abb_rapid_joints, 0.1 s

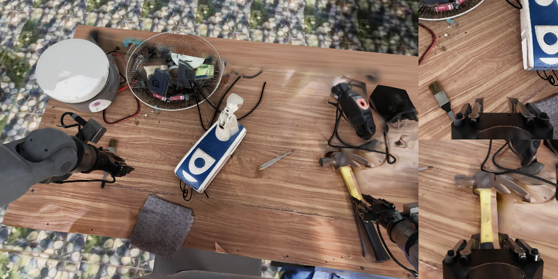R joints -153 25 92 115 65 -24 -13, 350 -451 19, 59 18 -78, 29 -96 0, 31. L joints 75 39 -24 -127 -113 32 5, 358 261 108, 22 -24 -94, -54 -84 8, 40. Camera 128 -4 927, 38 4 -93, 9 -100 0
T_ROB_R: MoveAbsJ [-152.7,25.1,92.2,115.5,64.9,-23.5,-13.2], vmax, fine, tool0;
T_ROB_R: g_MoveTo 31.3;
T_ROB_L: MoveAbsJ [75.4,38.8,-24.3,-126.8,-112.5,31.7,4.6], vmax, fine, tool0;
T_ROB_L: g_MoveTo 40.0;

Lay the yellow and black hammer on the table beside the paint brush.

T_ROB_R: MoveAbsJ [-152.8,24.9,92.2,115.2,65.0,-23.7,-13.3], vmax, fine, tool0;
T_ROB_R: g_MoveTo 0.0;
T_ROB_L: MoveAbsJ [76.1,44.2,-27.6,-129.7,-105.9,26.6,12.5], vmax, fine, tool0;
T_ROB_L: g_MoveTo 45.0;
